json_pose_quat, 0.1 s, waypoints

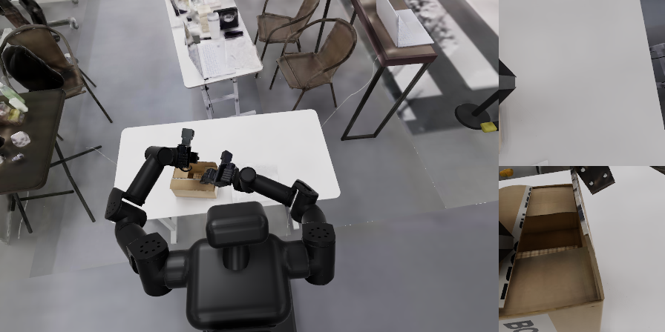R 451 175 123, 22 67 -71, -21 -68 -71, 0. L 562 210 156, 45 -9 -89, -20 -98 0, 0. Camera -102 -39 1286, 47 -1 -88, -7 -100 -2
{"right": {"position": [0.451, 0.175, 0.123], "rotation": [0.378, -0.913, 0.140, -0.061], "gripper": 0.000}, "left": {"position": [0.562, 0.210, 0.156], "rotation": [0.025, 0.966, -0.099, 0.236], "gripper": 0.000}}

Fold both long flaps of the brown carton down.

{"right": {"position": [0.449, 0.171, 0.117], "rotation": [0.371, -0.916, 0.142, -0.059]}, "left": {"position": [0.535, 0.215, 0.153], "rotation": [0.025, 0.966, -0.099, 0.237]}}
